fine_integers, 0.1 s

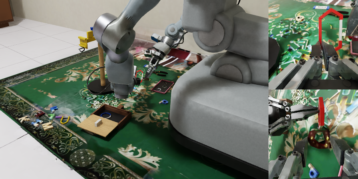R 314 -58 91, 13 70 -70, 33 -70 -64, 40. L 362 -21 79, 38 -85 -37, -92 -40 -3, 4. Camera -365 993 696, 51 -71 -48, -81 -58 -1
31431,-5754,9099,-23458,-3376,-3116,3990,36173,-2090,7917,18333,-12239,12611,407

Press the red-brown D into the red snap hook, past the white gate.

32764,-5418,9106,-23449,-3298,-3096,0,36145,-2087,7912,18337,-12231,12608,0
